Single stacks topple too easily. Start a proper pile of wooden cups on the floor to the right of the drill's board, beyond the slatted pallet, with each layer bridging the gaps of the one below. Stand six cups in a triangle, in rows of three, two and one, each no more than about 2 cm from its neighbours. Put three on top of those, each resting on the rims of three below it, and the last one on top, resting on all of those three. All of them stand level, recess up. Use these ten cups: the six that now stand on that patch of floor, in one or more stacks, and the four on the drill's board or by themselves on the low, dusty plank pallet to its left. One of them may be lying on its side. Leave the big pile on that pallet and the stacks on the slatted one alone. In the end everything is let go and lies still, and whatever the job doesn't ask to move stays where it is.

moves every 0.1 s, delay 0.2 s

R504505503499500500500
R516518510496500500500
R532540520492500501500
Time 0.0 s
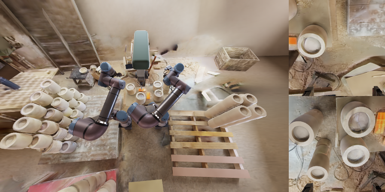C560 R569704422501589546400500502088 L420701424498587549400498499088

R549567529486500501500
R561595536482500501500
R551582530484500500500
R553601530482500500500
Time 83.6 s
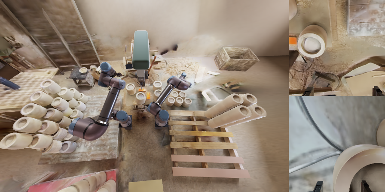C560 R658856504500600500475500403060 L420701424498587549400498499088

R499478499
R499481499
R499486499
R499492499
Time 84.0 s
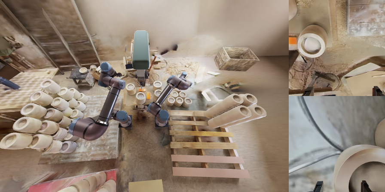C560 R658851504500600500475500403060 L420701424498587549400498499088

R499496499
hold
hold
hold
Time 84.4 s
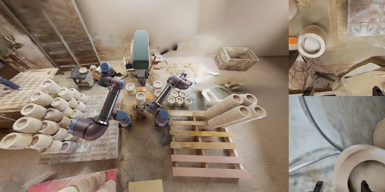C560 R658849504500600500475500403060 L420701424498587549400498499088

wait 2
R498497500
R492485500500503500500
R481468499500505500500
R468445496500509500500
R452424492500512500500
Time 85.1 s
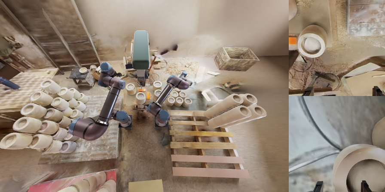C560 R657847504500600500474500403060 L420701424498587549400498499088

R437405485500515500500
R422390475500518500500
R435412477500515500500
R425406467500516500500
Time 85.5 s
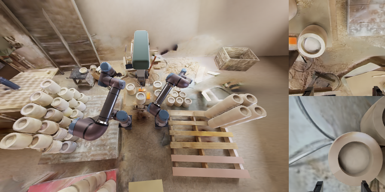C560 R647831502500600500466500406060 L420701424498587549400498499088

R415403456500518500500
R430423462500515500500
R417417449500517500500
R407416434500519500500
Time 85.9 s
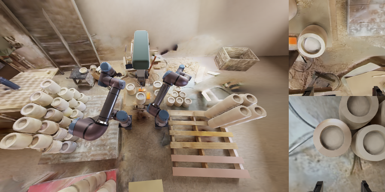C560 R629808495500600500453500412060 L420701424498587549400498499088

R424434444500516500500
R413433430500518500500
R407437418500520500500
R425453432500516500500
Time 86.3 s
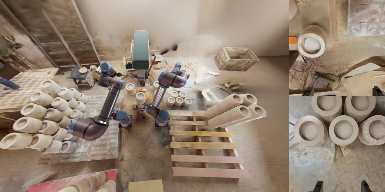C560 R609788482500600500441500419060 L420701424498587549400498499088

R419456420500517500500
R417463412500518500500
R434473428500514500500
R432477421500515500500
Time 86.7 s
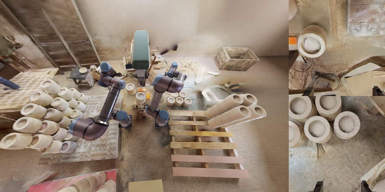C560 R589775465500600500430500429060 L420701424498587549400498499088

R434484419500515500500
R435490416500516500500
R440495419500515500500
R450499430500513500500
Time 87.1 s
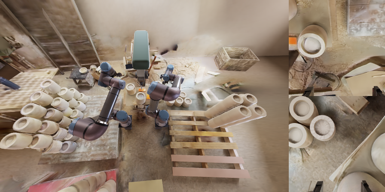C560 R572768446500600500421500438060 L420701424498587549400498499088

R464501448500510500500
R477502466500506500500
R487502481500504500500
R493501490
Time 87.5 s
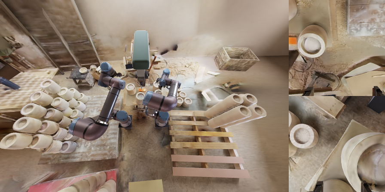C560 R560767429500600500415500448060 L420701424498587549400498499088

R496501496
R498501498
hold
hold
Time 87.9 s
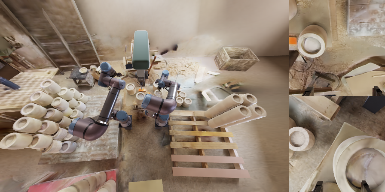C560 R557768425500600500414500450060 L420701424498587549400498499088

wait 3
R502503499
R503507498
R504510497
R504512496
R504512496
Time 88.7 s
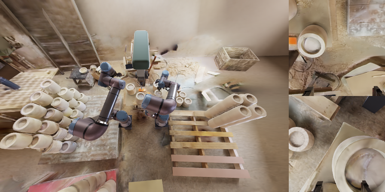C560 R557769425500600500413500450060 L420701424498587549400498499088

R504512496
R504511496
R503510496
R503509496
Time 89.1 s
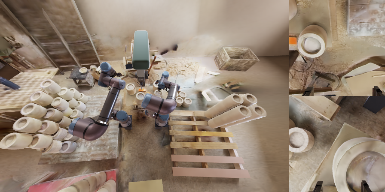C560 R558771424500600500413500450060 L420701424498587549400498499088

R503508497
R503508497
R502507497
R502507497
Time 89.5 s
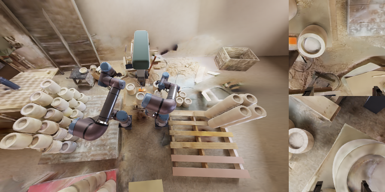C560 R559773423500600500413500450060 L420701424498587549400498499088

R502506498
R502505498
R502505498
R502505498
